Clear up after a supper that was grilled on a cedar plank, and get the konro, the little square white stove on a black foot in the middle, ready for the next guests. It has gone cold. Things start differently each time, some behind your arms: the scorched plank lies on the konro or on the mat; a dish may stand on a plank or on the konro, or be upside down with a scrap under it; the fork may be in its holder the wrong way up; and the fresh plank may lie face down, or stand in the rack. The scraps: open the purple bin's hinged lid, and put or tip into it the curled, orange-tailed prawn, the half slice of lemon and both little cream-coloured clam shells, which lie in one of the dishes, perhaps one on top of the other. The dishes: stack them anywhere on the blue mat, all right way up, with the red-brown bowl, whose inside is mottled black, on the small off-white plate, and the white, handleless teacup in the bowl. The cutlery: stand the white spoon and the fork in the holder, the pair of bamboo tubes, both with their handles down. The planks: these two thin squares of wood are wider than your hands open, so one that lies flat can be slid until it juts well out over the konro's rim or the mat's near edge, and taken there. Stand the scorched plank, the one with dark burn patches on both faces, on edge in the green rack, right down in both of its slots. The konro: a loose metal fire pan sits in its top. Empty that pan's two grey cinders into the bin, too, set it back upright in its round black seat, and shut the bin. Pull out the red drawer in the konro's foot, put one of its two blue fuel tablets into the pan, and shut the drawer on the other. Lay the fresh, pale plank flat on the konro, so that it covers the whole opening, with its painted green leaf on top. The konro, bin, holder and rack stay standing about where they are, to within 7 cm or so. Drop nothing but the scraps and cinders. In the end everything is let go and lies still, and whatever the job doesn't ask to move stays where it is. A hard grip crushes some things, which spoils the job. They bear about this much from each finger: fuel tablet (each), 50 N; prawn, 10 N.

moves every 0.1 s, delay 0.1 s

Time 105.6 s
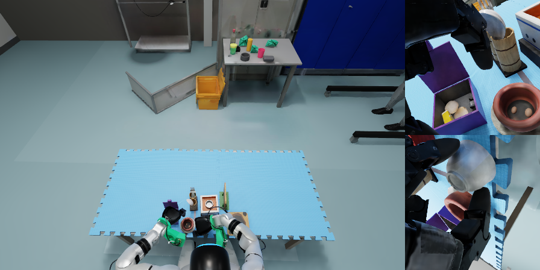C551 R490786321488597523411500454046e542734296 L459767324497600505431501428082e422715273

R502501500500500499460
R501501500500500499460
R501501500500500499460
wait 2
R501495500
R501489500
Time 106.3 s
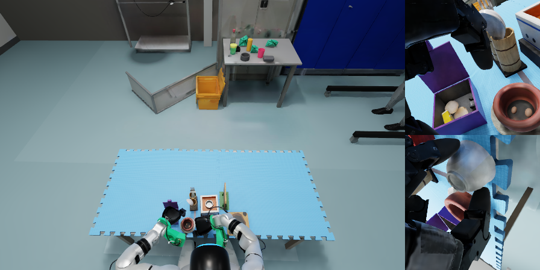C551 R491786321490597523411502454046e542733296 L459767324497600505431501428082e422715273

R499485499
R496483499499500503490
R495487499499500504490
R496492499499500503490
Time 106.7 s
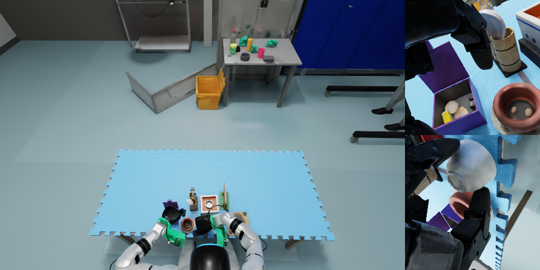C551 R492783321491597524412503453046e544733296 L459767324497600505431501428082e422715273

R496495500499500503490
R496496500
R496496500
R496496500
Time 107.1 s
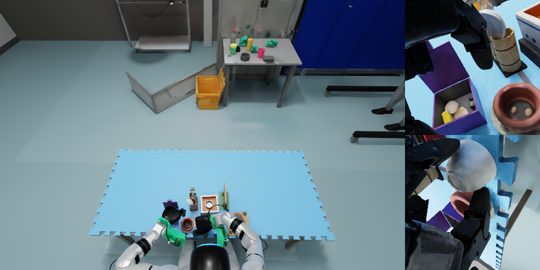C551 R492782321491597523412503453046e544733296 L459767324497600505431501428082e422715273

R496496500
R497497500
R498498500
hold
